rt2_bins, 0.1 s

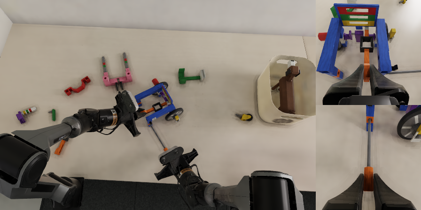R 141 -33 38, 60 38 -70, 56 -83 4, 14. L 276 72 94, 38 -63 -67, -86 -51 -1, 9. Camera -3 0 878, 37 2 -93, 6 -100 0

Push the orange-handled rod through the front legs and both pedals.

0 128 128 128 128 128 128 255 129 129 127 128 128 129 255
